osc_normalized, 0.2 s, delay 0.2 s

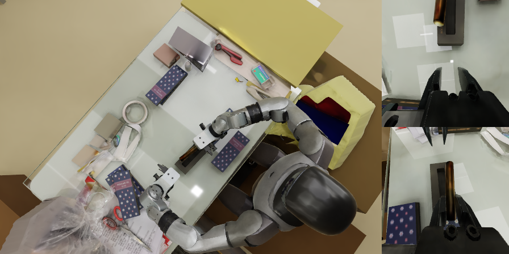R 275 45 49, 14 67 -72, 98 -22 -1, 15. L 281 209 41, -5 -40 -91, -99 11 0, 30. Camera 239 115 1131, 9 -10 -99, -78 -63 -1

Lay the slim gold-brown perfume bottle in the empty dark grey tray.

[-0.023, -0.002, -0.030, 0.003, 0.002, 0.062, 0.75, 0.000, 0.000, 0.000, 0.000, 0.000, 0.000, 0.27]
